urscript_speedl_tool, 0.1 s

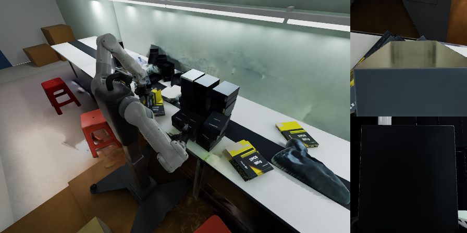R 84 840 787, 32 0 95, 0 -100 0, 53. L -288 820 1117, -1 100 -3, -82 1 58, 58. Camera 974, -1 67 74, 100 1 0

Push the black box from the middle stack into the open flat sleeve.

speedl(in_tool([0.000, 0.016, 0.005, 0.00, 0.00, 0.00]), a=5) # right
rq_move(215) # right
speedl(in_tool([-0.058, -0.138, -0.142, 0.05, 0.18, -0.97]), a=5) # left
rq_move(104) # left
